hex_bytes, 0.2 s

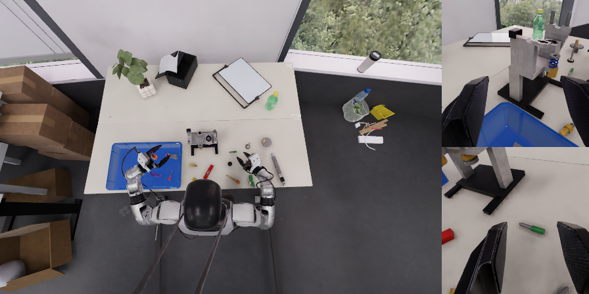R 120 973 257, -59 35 73, 80 17 57, 42. L -254 873 251, 74 11 67, 67 -2 -74, 61. Camera 1053, 1 95 30, 100 -1 0

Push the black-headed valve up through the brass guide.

73A8F381757577D8897E88398087F0801841825476
